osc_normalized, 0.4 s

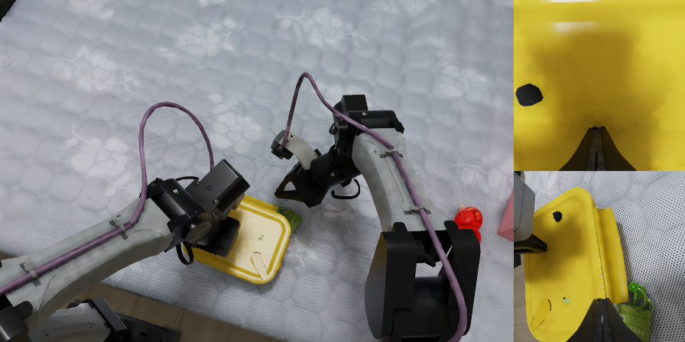R 329 -1 110, -30 63 -72, 82 -21 -53, 0. L 222 94 72, 11 -13 -99, -12 -99 12, 0. Camera 81 -24 806, 37 11 -92, 28 -96 0

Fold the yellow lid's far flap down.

[0.055, 0.148, -0.145, -0.054, 0.060, -0.002, 1.00, 0.000, 0.000, 0.000, 0.000, 0.000, 0.000, 1.00]
